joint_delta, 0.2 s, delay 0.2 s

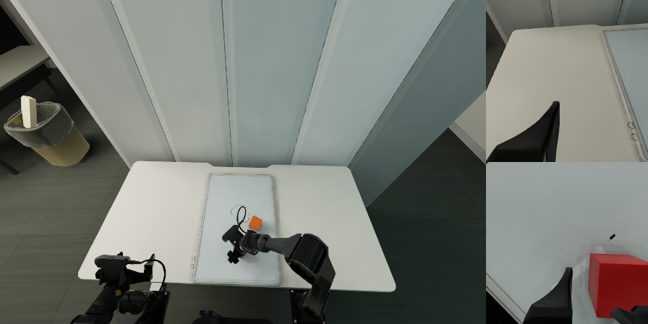R joints 54 106 -48 -9 23 14, 207 -39 54, 17 18 -97, 71 -70 0, 84. L joints -1 3 -30 0 62 3, 113 304 289, 84 1 -55, -4 -100 -8, 100. Camera -74 -52 1000, 65 0 -76, -1 -100 0

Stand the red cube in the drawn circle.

R495510512491481515482
